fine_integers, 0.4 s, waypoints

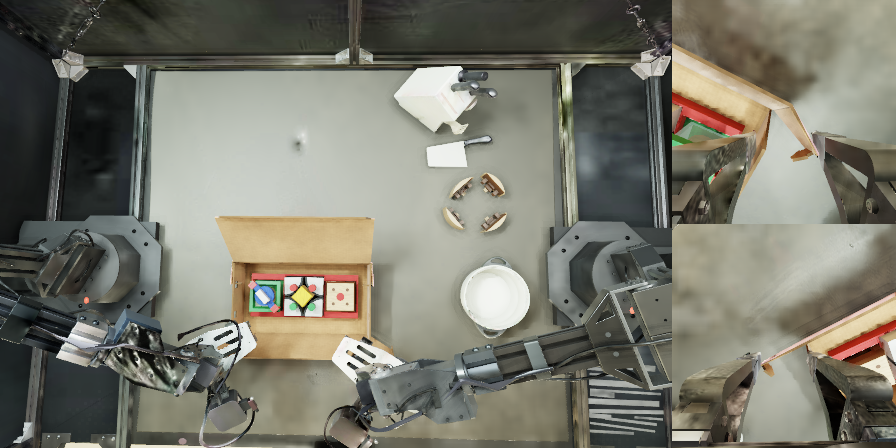R -149 -50 81, -2 0 -100, 50 86 -1, 42. L -125 224 72, -1 1 -100, -47 88 1, 42. Camera 4 4 860, 10 3 -99, 2 -100 -3
-14919,-4993,8078,-8143,-30183,90,4242,-12516,22358,7173,7651,-30447,-188,4248

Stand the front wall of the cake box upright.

-12364,-4297,7454,-6167,-30794,12,4004,-11401,21819,7270,5493,-30914,-44,3938
